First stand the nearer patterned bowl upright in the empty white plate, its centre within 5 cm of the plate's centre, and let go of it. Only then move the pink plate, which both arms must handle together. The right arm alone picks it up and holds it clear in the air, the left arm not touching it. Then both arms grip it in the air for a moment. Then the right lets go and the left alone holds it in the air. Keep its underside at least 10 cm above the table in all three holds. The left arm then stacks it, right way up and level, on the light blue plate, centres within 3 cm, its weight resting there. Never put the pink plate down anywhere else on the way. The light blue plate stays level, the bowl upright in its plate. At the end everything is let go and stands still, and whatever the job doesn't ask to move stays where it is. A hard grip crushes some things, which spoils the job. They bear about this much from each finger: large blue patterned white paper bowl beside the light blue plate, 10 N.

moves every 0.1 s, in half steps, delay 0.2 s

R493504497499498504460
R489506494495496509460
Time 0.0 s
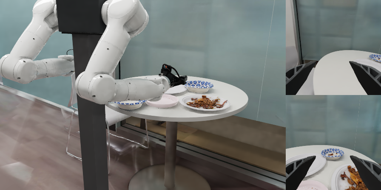C517 R547570568552498586586499448072e460555453 L440562623555507583584496445072e377548494

R475512486491492520470
R466516477488490526489
R461518474484488529500
R459520474485486531500
R459518474487486530500
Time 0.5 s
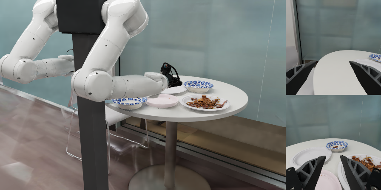C517 R541574565545514588588510453029e458551449 L440562623555507583584496445072e377548494

R461518474485488531500
R461518474485488531500
R459516474487486530500
R459520472485486531500
R461520474485488531500
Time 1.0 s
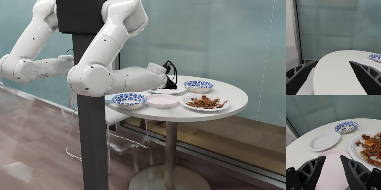C517 R529581558526537589587531462029e458547442 L440562623555507583584496445072e377548494

R461518474485488531500
R461518474485486531500
R464518475487486530500
R464518475486488528500
R463522473485488531500
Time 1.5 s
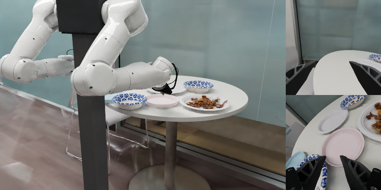C517 R518586551500554584578552466029e462546438 L440562623555507583584496445072e377548494

R464520477487488530500e569494465
R482514487492492515500e566486459
R479520481490492514500
R477514485491492518500
R479516485490492516500e566478469
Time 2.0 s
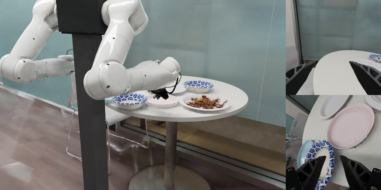C517 R509590546479560577568566467029e474545433 L440562623555507583584496445072e377548494

R482514487492494513500
R488512490495496507500
R491508491495498507500
R489506492495496509500e538482486
R488510490495496509500e542482485
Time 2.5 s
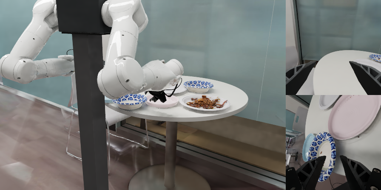C517 R505593544468561572561572466029e485542428 L440562623555507583584496445072e377548494

R488512490495496507500
R489510492495496507500
R495504497e523490494
Re521488493
R497504496
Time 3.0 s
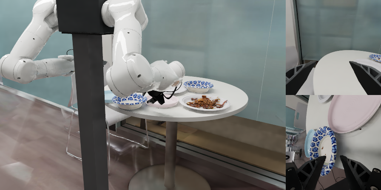C517 R503594542462561569557575466029e491540427 L440562623555507583584496445072e377548494

R498502498
hold
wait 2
R495508507
R492516513
R490522524e533502507
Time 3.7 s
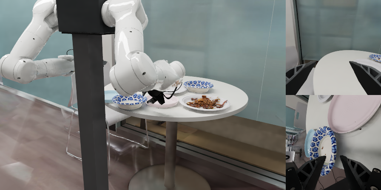C517 R502595542461562569557574466029e494539426 L440562623555507583584496445072e377548494

R486526528e546502509
R482528527
R482528529
R488522526e535506515
R489518520e544496509
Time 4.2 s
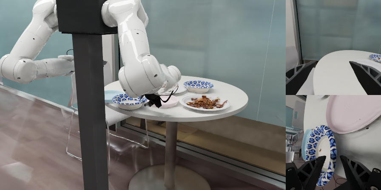C517 R499601548461562569557574465029e500541429 L440562623555507583584496445072e377548494

R493512509498500500480
R496504503500500500480
R500498502500500500490
hold
hold
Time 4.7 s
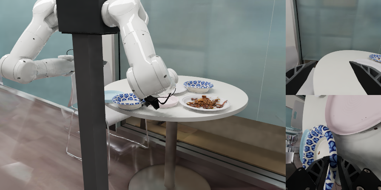C517 R497604551462562569557574465008e505542431 L440562623555507583584496445072e377548494

hold
R500476502
R500452502
R500438500e530468485
R500436500e542460483
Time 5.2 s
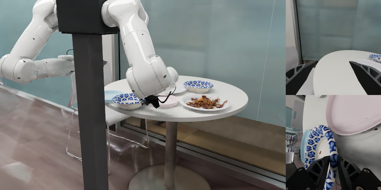C517 R497601551461562568557574465008e505541431 L440562623555507583584496445072e377548494

R498464498
R498488498
hold
hold
hold
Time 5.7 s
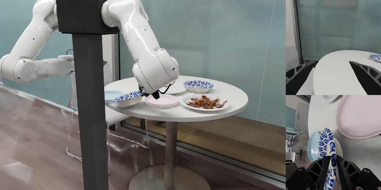C517 R497591551462562569557574465008e510537429 L440562623555507583584496445072e377548494

R502504500500500500520
R504510497500500500520
R507522495500500500511e526484500
R509530495e533482501
R507536491
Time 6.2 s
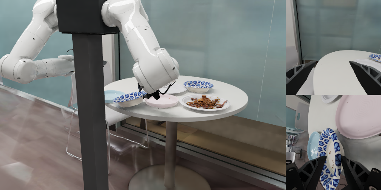C517 R498592551462561569557575466027e510536429 L440562623555507583584496445072e377548494

R507532493
R505520495
R504518497
R504518499
R504518497e511496504
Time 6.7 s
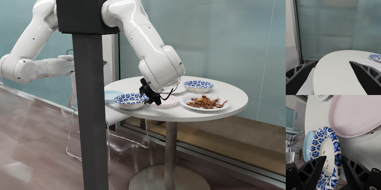C517 R499599550461561569557575465027e514534429 L440562623555507583584496445072e377548494

R504516497e510496502
R502512498
R502512500
R502514500
R502510500
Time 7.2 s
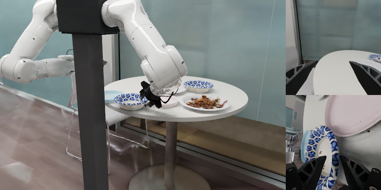C517 R500602550461561569557575465027e515534430 L440562623555507583584496445072e377548494

R502506500
hold
hold
hold
hold
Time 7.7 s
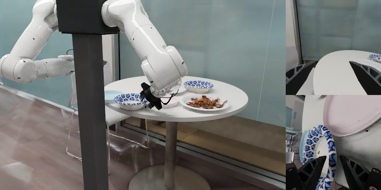C517 R500604550461562569557575465027e516535430 L440562623555507583584496445072e377548494

R496502503500500498500
R492502503
R494498503502500500481
R498498502502500500481
R498500500500500500490
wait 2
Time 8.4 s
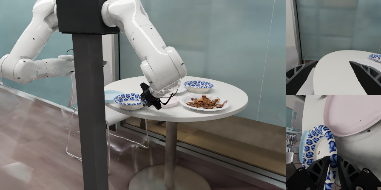C517 R499604550462561569558574466007e515535430 L440562623555507583584496445072e377548494

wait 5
R500490500
R500478500
R502456500
R502440500
R502448502
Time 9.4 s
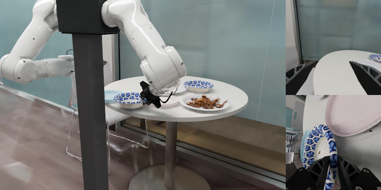C517 R499601550462562569557574465007e515535430 L440562623555507583584496445072e377548494

R502462502
R502480500
R502492500e510490498
Re510492500
hold
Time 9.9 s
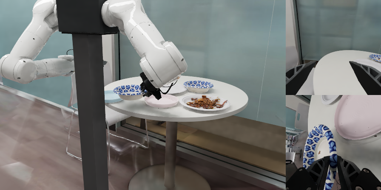C517 R499591550462562569557574465007e515532428 L440562623555507583584496445072e377548494

hold
hold
R508500515
R518500527500504500500
R531502544500508498500
R537500557500510498500
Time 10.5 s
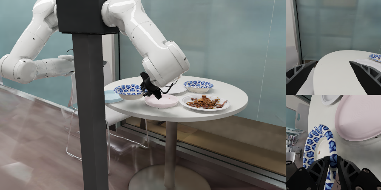C517 R500591552462561569557574465007e517532429 L440562623555507583584496445072e377548494

R540498561500510498500
R540498561500510498500
R540500561502510498500e524532549
R540500563502510500500e522530553
R529502540
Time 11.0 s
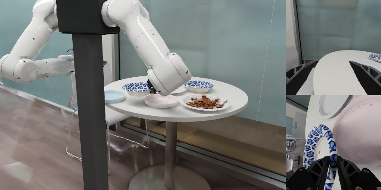C517 R509591566469562572555573460007e521542439 L440562623555507583584496445072e377548494

R529500542500506498500
R535502553498508498500
R540498563500510500500
R527500540500506500500
R527502540500506498500
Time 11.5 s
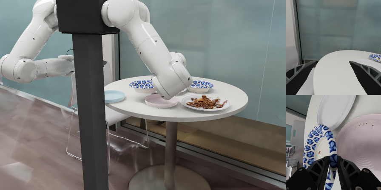C517 R518591579475563574552573456007e524549451 L440562623555507583584496445072e377548494

R537502553500510498500
R542498562500510498500
R527500540500506500500
R527500540500506500500
R535502553500510498500
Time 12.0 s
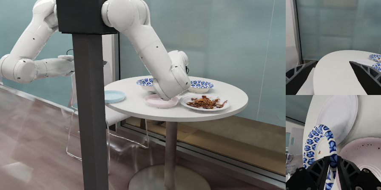C517 R526591591481563575550572452007e525554464 L440562623555507583584496445072e377548494

R542498564500510498500
R527500540500506500500
R529500540500506500500
R534504551498510498500
R542500560500510498500
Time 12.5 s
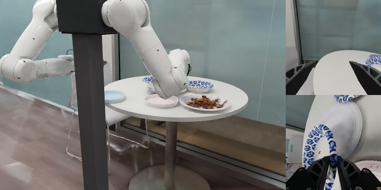C517 R533591603486563576547572449007e526556476 L440562623555507583584496445072e377548494

R527500540500506500500
R525508532500506500500
R524512535
R523512533498504498500
R520510527
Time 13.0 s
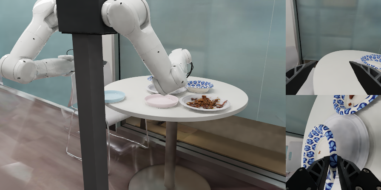C517 R541592615491563577544572446007e526556487 L440562623555507583584496445072e377548494

R513508520500504500500
R510510515
R508512511
R509510509
R507510509
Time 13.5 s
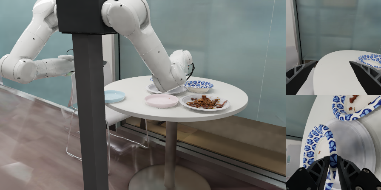C517 R544594621493563577543572445007e526556493 L440562623555507583584496445072e377548494

R505512509
R505512509
R505508505
R502502502
hold
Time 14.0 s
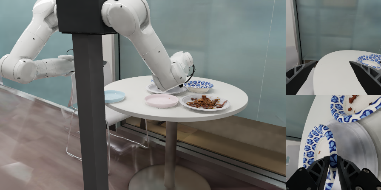C517 R546596623493563577543572445007e526555496 L440562623555507583584496445072e377548494

hold
R500508500
R500516500
R500518500
R502516500
R502516500
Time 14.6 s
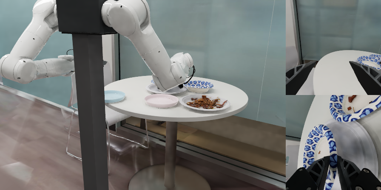C517 R546598623493563577543572445007e526555496 L440562623555507583584496445072e377548494

R502516498
R500512498
R500508498498500500524
R500506500498500500524
R502504500500500500514
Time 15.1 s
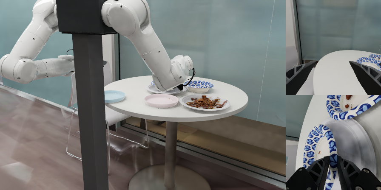C517 R546601623493563577543572445012e526555496 L440562623555507583584496445072e377548494

hold
hold
R502504498
hold
hold
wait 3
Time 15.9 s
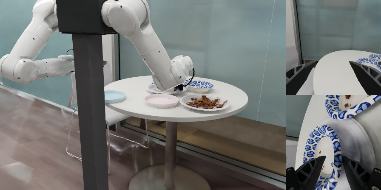C517 R546601623493564577543572445030e526555495 L440562623555507583584496445072e377548494

R500490490
R503482479
R502462461500500498500
R500448445
R494438434497498496500
R493436426495496493500
R491444431496496490500
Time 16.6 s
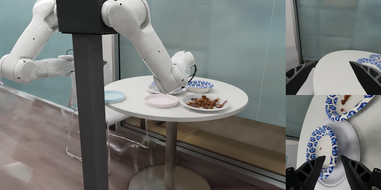C517 R547594613494565575543570443030e527555487 L440562623555507583584496445072e377548494

R490456437496498490500
R489464441495498493500
R490468439495496493500
R492474434495496491500
R491482443495498493500e495490452
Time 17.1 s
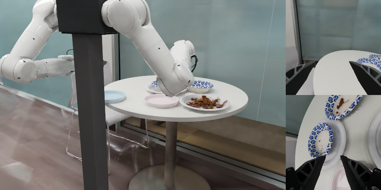C517 R545583595498570571549563440030e530553471 L440562623555507583584496445072e377548494

R491492443495498493491e488490451
R490502435495498491491
R493504440495498493494
R491512443495498493500
R492522438495498493500
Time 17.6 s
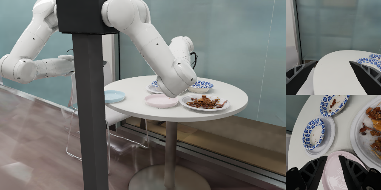C517 R543582578502574567555555437022e528549457 L440562623555507583584496445072e377548494

R488526439493498493500
R491530441493498493500
R492532447495496495500
R493532453495498495500
R494526462495500497500
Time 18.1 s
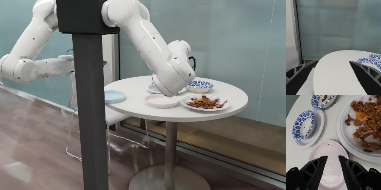C517 R542588563506577563559548435022e524543444 L440562623555507583584496445072e377548494

R493514479
R497510482500498498500
R498510484499498496500
R497512482
R496508488
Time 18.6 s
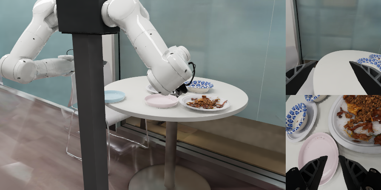C517 R541594555508579561561544435022e520540437 L440562623555507583584496445072e377548494

R496506488500500498500
R498506490
R496506490
R498506490498500498500
R499504494
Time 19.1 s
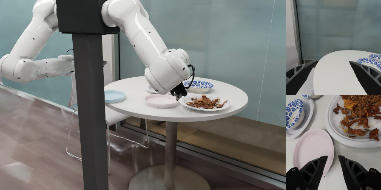C517 R540597552509579560562543435022e518539435 L440562623555507583584496445072e377548494

hold
hold
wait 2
R500508510
R499520518
R502530524502500502500
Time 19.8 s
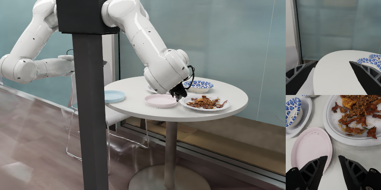C517 R540598551509580559563542434022e518539434 L440562623555507583584496445072e377548494

R503536530
R502534526
R502526524
R502514514500500500478
R501504506500500500478
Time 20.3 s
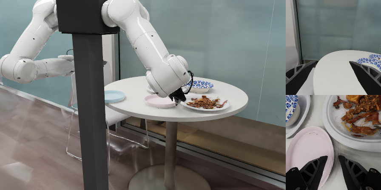C517 R540605557509579560563542435022e519543439 L440562623555507583584496445072e377548494

R500500502500500500492
hold
hold
hold
L504500501496500501460
L507500503490502504460
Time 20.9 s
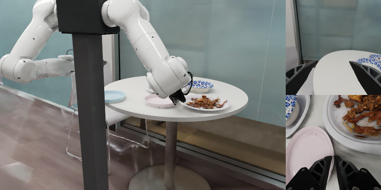C517 R540606558509580560563542435003e520544441 L440562623555507583584496445072e376548494

L515496508483506505464
L520496513475506506483
R500486500 L523492515471506509493
R500472500 L524488512471508509500
R495448505502498500498 L524486510473508506500
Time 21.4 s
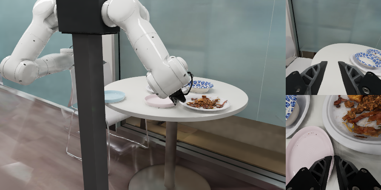C517 R540606558509580560563542435003e520544441 L444565624557525578582489444022e376551499

R491434509 L522488509473506506500
R493448509502496500498 L513488508483504505500
R481456523502490498498 L513488506485504504500
R469454533500486498498 L514498500477506508500
R469458533504488499498 L512490502483504505500e406478596
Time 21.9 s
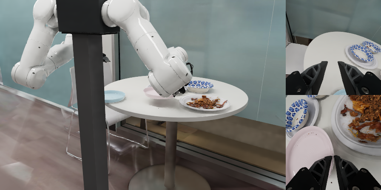C517 R539595560507580560564543436003e522543442 L449564625559547566580480443021e377558515

R467470536504488499498 L511502492481506509500e401462603
R454476542500482500498 L513506490477506510500e423460601
R449472550500480500498 L513504492477506510500
R451474550502480500498e535504553 L511500492481506507500
R451476550502480500498e535502555 L511498490481506507500e477470572
